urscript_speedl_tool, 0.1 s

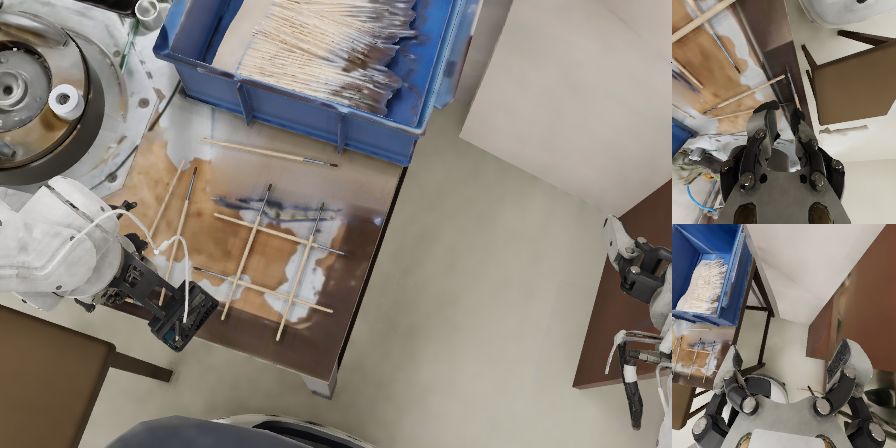R 301 713 167, 13 60 79, 99 2 -17, 120. L -243 952 165, 2 100 3, -60 3 -80, 15. Camera 996, 0 97 24, 100 0 0

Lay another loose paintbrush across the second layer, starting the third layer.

speedl(in_tool([0.000, 0.000, 0.000, 0.00, 0.00, 0.00]), a=5) # right
rq_move(0) # right
speedl(in_tool([-0.076, 0.050, 0.023, 0.00, -0.08, -0.65]), a=5) # left
rq_move(221) # left
